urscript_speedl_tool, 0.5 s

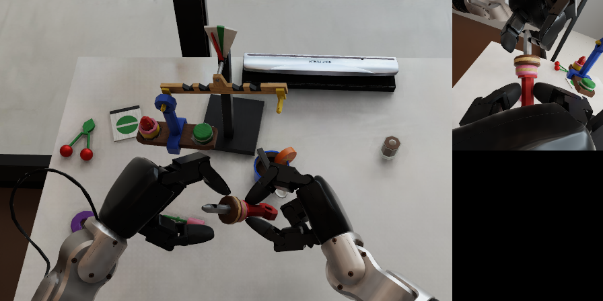R 10 611 263, -96 26 7, -2 -32 95, 14, tips -12 67 124, -12 90 121, -48 37 56. L -35 563 244, 91 39 -15, 38 -62 68, 44, tips 25 59 123, 28 111 129, 51 42 48. Camera 708, -3 87 50, 100 4 0

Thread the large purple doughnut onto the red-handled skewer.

speedl(in_tool([0.000, 0.000, 0.000, 0.00, 0.00, 0.00]), a=5) # right
rq_move(255) # right
set_thumb([0.000, 0.000, 0.000]) # right
set_index([0.000, 0.000, 0.000]) # right
set_middle([0.000, 0.000, 0.000]) # right
speedl(in_tool([0.008, -0.009, -0.081, 0.03, 0.02, -0.02]), a=5) # left
rq_move(118) # left
set_thumb([0.000, 0.000, 0.000]) # left
set_index([0.000, 0.000, 0.000]) # left
set_middle([0.000, 0.000, 0.000]) # left
